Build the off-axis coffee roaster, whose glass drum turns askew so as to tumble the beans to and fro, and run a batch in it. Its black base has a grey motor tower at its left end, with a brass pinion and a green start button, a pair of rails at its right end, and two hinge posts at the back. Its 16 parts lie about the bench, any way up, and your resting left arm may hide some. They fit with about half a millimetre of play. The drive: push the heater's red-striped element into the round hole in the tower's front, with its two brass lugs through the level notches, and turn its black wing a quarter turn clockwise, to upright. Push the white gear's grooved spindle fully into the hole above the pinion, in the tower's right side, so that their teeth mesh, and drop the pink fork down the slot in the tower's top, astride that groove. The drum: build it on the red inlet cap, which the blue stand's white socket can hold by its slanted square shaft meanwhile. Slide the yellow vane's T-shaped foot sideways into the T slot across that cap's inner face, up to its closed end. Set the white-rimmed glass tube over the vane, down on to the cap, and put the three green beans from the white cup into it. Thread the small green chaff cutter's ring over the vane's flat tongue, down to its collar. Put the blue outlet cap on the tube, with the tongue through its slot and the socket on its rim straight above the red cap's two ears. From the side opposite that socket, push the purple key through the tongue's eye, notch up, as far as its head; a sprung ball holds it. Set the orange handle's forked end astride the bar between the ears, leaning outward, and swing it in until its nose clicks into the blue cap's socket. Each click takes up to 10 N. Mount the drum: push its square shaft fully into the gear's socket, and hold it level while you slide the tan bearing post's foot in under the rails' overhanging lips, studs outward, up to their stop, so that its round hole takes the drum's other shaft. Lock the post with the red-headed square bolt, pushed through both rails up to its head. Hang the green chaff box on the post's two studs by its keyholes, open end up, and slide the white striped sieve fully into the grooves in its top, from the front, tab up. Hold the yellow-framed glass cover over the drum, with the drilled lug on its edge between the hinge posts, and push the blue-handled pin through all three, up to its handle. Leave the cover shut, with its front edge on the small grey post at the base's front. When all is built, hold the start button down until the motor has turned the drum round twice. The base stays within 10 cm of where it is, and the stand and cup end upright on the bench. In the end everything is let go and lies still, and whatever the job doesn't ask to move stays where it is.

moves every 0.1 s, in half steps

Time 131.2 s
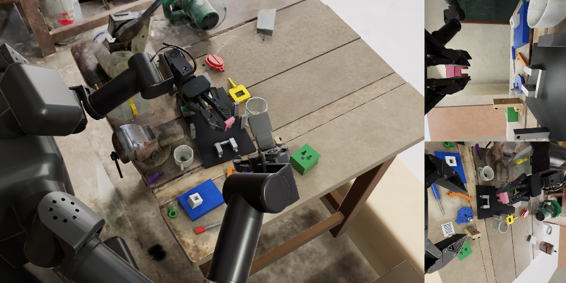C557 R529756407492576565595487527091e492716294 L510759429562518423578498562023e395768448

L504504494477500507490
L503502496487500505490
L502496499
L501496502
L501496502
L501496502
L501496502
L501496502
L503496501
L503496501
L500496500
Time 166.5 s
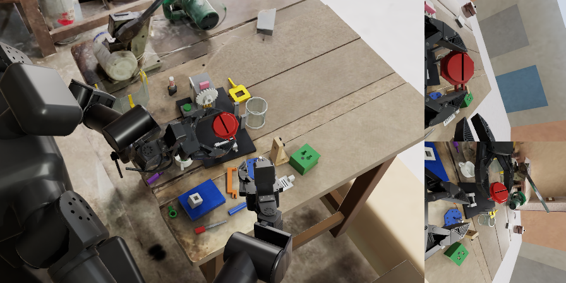C557 R528762404494543590599494509045e480720278 L514754428588512546541530414087e397765452

R487476513487500493540 L501490506
R472452525474498484540 L501492506
R466422535474496475530 L502494504
R469420536477496476512 L501496502
R465426538475496477500
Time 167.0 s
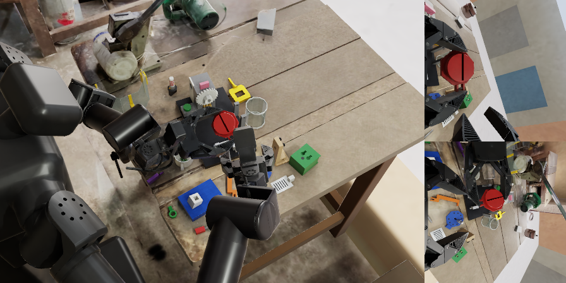C557 R521752409501564577598484513084e485715284 L514754429588511547542530414087e397765452

R468432539475496477500
R464442540475494477500
R464454539475494477500
R462466540475494477500
R463478537473496478500
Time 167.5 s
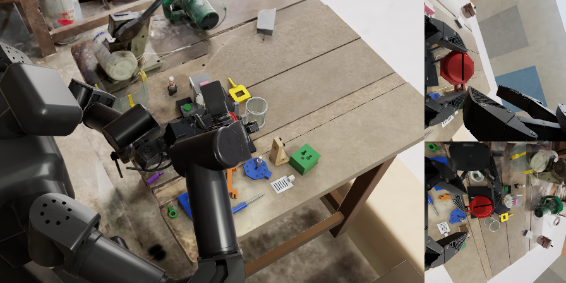C557 R513743416512580559593470521084e497709304 L514753429588511547542530414087e397765453

R464488539473496478500
R465490538476494479500
R479494524484496486500
R504498516490500489500e502450530
R507512514495502494500
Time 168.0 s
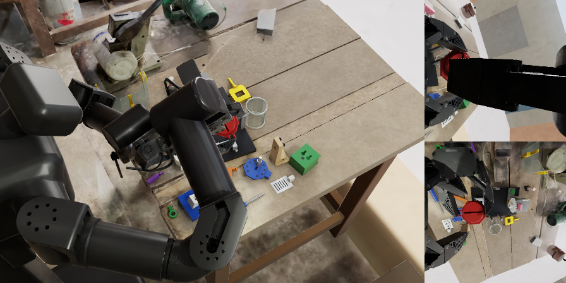C557 R507743422521586547589463528084e501697321 L514753429588511547542530414087e397765453

R503516514496500496500
R500516509494500496500e499480516
R500516509494500496500e498472514
R505508511
R505508509496500497500
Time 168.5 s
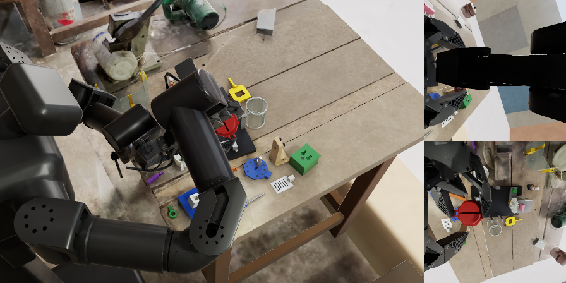C557 R507747425523587543587462530084e501693326 L514753429588511547542530414087e397765453

R502510508
R501508506496500497500e496472506
R502504504e496472502
R509496500
R504498500
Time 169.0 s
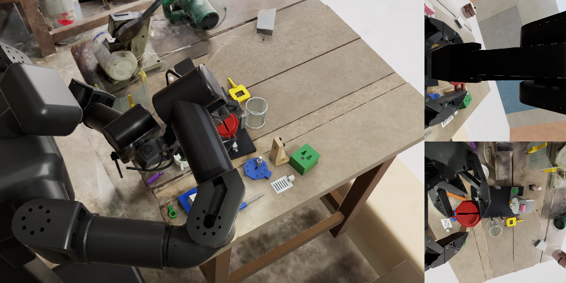C557 R507748426524588542587462531084e500690327 L514753429588511547542530414087e397765453

hold
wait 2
R506510508504498498500
R511520512
R504526504502498499500
R503522505e498484496
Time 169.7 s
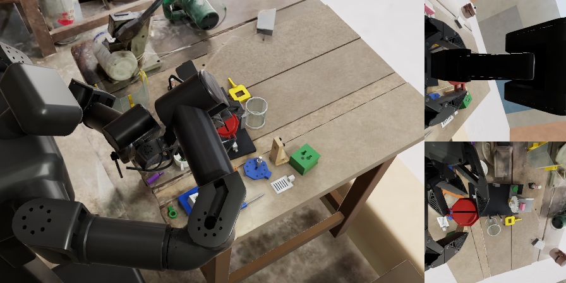C557 R508751429524586545586460531084e501691326 L514753429588511547542530414087e397765453

R504520504e497476499
R513514503
R508510503
R505510506
R504514507e498486505
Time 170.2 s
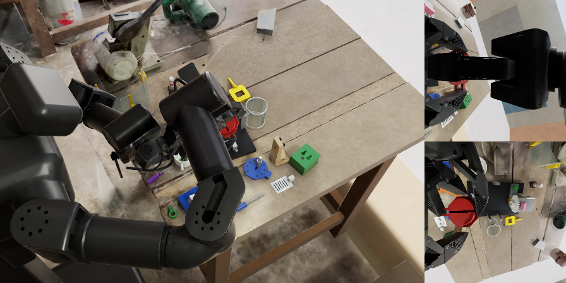C557 R509754430524586545586460531084e500689326 L514753429588511547542530414087e397765453

R503516505e497484504
R507506501499500498460
R503502501499500498460
R500500500499500498460
R502500499499500498460
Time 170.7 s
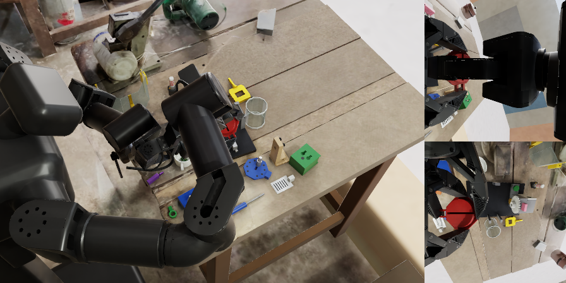C557 R509756431525586544586460531072e500687327 L514753429588511547542530414087e397765453

R502500499500500500460
R502500499500500500460
hold
hold
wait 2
L499500498500500500514
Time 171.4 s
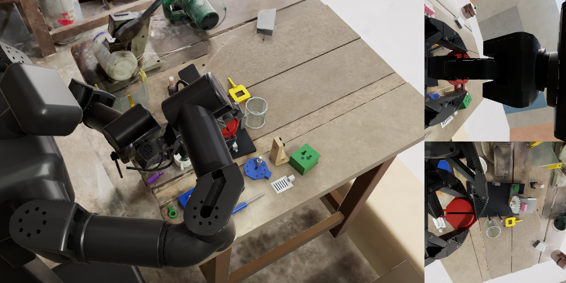C557 R509756430524586544586460531072e500687327 L514753429588511547542530414087e397765453

L500500500500500500514
L500500500500500500512
L500500500500500500506
hold
hold
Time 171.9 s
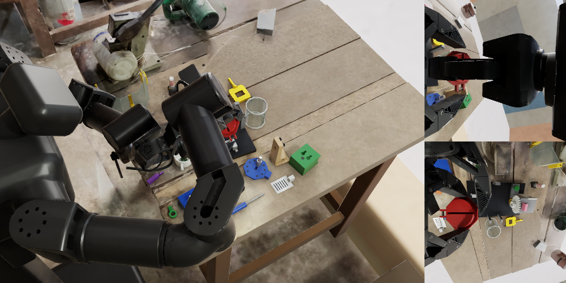C557 R510756430525586544586460531072e500687327 L514753429588511547542530414100e397765453

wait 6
L486500494
L472498485
L452504475502504504500
L439510468505508509500
Re498484501 L458510479504506507500e465518484
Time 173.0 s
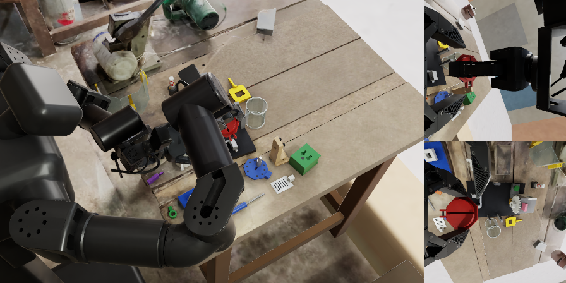C557 R509756430524586544586460531072e500687327 L505752424589512544539533414100e393766453

Re496482502 L467520483506514512500e463514494
R506500499 L457534481509520522500
L455536487513522525500
L461532489514524522500
L462530492514524522500
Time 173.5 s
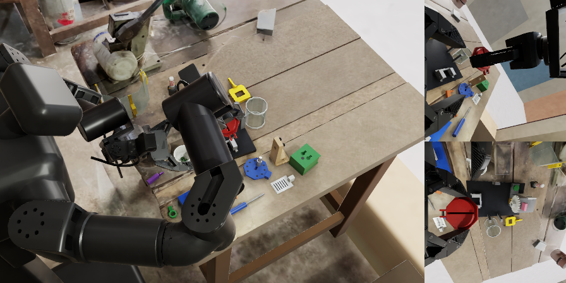C557 R510756430525586544586459531072e499685326 L495761419592526528513547413100e387766457

L465528493514524524500
L467526492515524521500
Re496486502 L467526492515524521500
R491520478491498505490e496484497 L470524493513520521500
R485536454481496507490 L476516497510516515500
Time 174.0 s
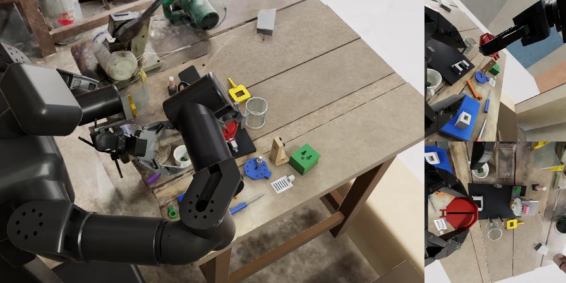C557 R509757429523588543586462533072e499683326 L487769416590542514486557419100e386764462

R480546443478494509490 L478516493509514513500e518474531
R489526465488496504490 L488508499506508508500e519472533
R488526463488496504490 L494508505508508507500
R482536451481494507490 L482518496509514513500
R477548442478494509490 L477522494510516515500
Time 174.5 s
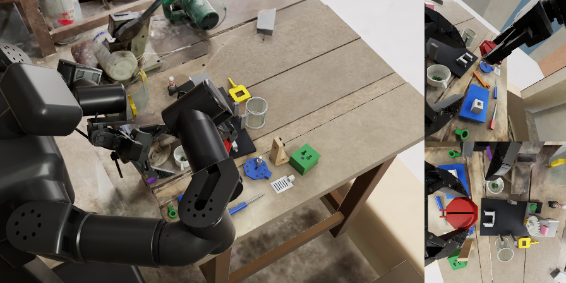C557 R503767416514595528587475543072e499682325 L481774413585553505468559426100e391758468

R478546444478494509490 L481516498512514514500
R477546442478492509490 L479518499513516516500e533452539
R478546444478492509490 L484518499512516514500e531450538
R486528467487496505490 L493508504508508507500
R486528467487496505490 L489510501507510510500
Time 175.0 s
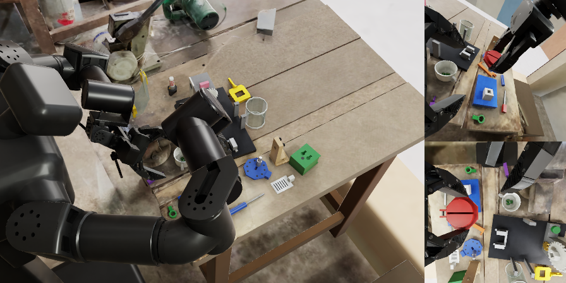C557 R499777404506599512585488551072e499682326 L476778411578563499451559436100e397749475

R479538454484494508490 L479520495509514513500e523460524
R478544448482494509490 L479518495509514513500e527454527
R486526469488498504490 L490510503508508507500
R489526483494498501490 L492510502509510509500
R487532487496498502490 L479518495509514513500e525458514
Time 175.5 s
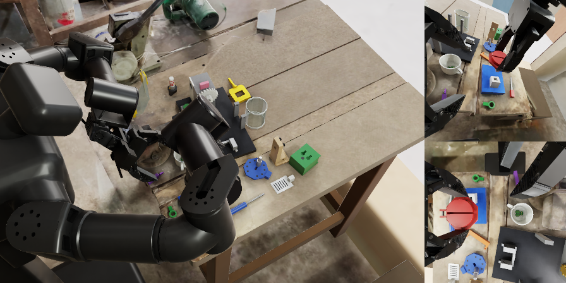C557 R496785397503600503584496554072e499683327 L471783409570571495438557446100e402742478

R486534485 L483516493508514512500e527452518
R487526488497500504490 L490508503508510507500
R492514493 L494506501505508506500
R497506495 L489510496505508509500e520464508
L491510496505508506500e523456511
